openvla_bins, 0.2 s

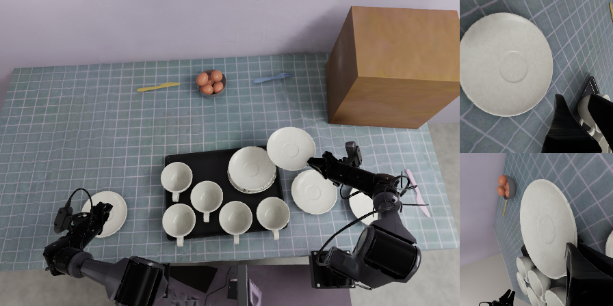R 258 28 939, -63 -29 72, 44 64 63, 4. L -381 179 928, 13 -32 94, 47 -81 -34, 33. Camera 1033, -2 -37 -93

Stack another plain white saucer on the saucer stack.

108 131 131 128 121 112 0 119 145 127 126 117 101 86
